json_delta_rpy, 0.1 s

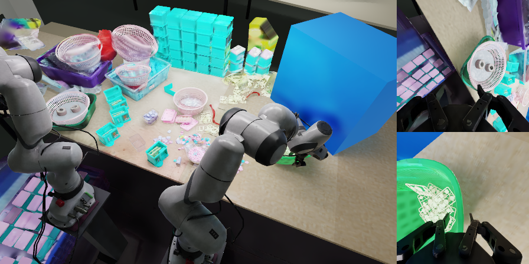R 597 -627 65, 20 10 -98, -86 -45 -22, 57. L 237 835 187, 36 -21 -91, 80 -42 42, 88. Camera -258 -435 1117, 60 25 -76, 38 -92 0

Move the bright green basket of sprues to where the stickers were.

{"right": {"position": {"x": -1.0, "y": -0.3, "z": 5.4}, "grip": 0.63}}
